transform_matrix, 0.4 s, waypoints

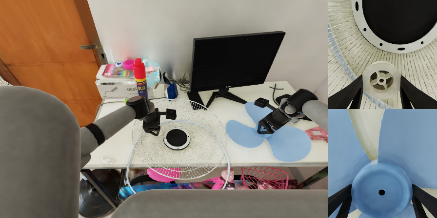R 521 -383 45, 18 13 -97, 56 -83 0, 74. L 514 113 44, 1 -21 -98, -100 -2 0, 45. Base. Camera 64 58 645, 70 2 -72, 1 -100 -3
right matrix: 0.806 0.562 0.183 0.521 0.547 -0.827 0.130 -0.383 0.225 -0.005 -0.974 0.045; gripper: 0.074
left matrix: 0.024 -1.000 0.007 0.514 -0.978 -0.025 -0.206 0.113 0.207 -0.002 -0.978 0.044; gripper: 0.045
base: 0.000 0.000 0.000

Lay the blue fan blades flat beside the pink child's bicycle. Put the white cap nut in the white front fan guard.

right matrix: 0.795 0.576 0.192 0.525 0.561 -0.818 0.130 -0.381 0.232 0.004 -0.973 0.033; gripper: 0.034
left matrix: 0.024 -1.000 0.006 0.514 -0.980 -0.025 -0.198 0.113 0.198 -0.001 -0.980 0.044; gripper: 0.000
base: 0.000 0.000 0.001
